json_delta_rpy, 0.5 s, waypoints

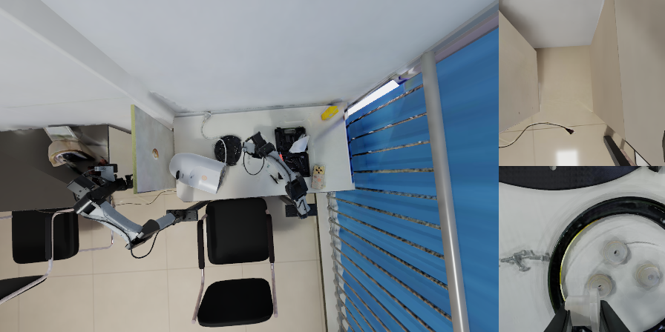R 409 -100 64, 10 31 -94, 98 -22 3, 16. L 274 566 319, 48 -1 -88, 0 -100 1, 98. Camera 249 -73 1207, 5 1 -100, -4 -100 -1

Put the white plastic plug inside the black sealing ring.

{"right": {"position": {"x": 37.1, "y": -23.8, "z": -24.2}, "rotation": {"roll": 0.4, "pitch": 2.6, "yaw": 7.1}, "grip": 0.00}, "left": {"position": {"x": 0.0, "y": -0.1, "z": 0.1}}}
